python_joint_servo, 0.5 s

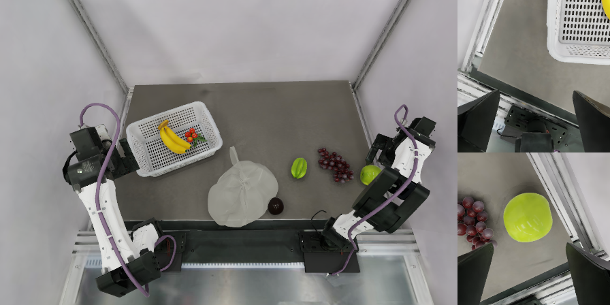R joints -41 85 66 -47 -3 -10, 240 -512 123, 32 -23 -92, -52 -86 3, 86. L joints 25 53 71 -71 0 0, 178 389 248, 53 25 -81, 43 -90 0, 87. Camera -163 18 963, 49 3 -87, 0 -100 -3
right.servo_j([-0.716, 1.487, 1.157, -0.825, -0.048, -0.173])
right.gripper.move(0.086)
left.servo_j([0.431, 0.928, 1.235, -1.234, -0.002, -0.002])
left.gripper.move(0.087)

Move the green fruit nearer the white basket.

right.servo_j([-0.721, 1.539, 1.158, -0.810, -0.082, -0.186])
right.gripper.move(0.087)
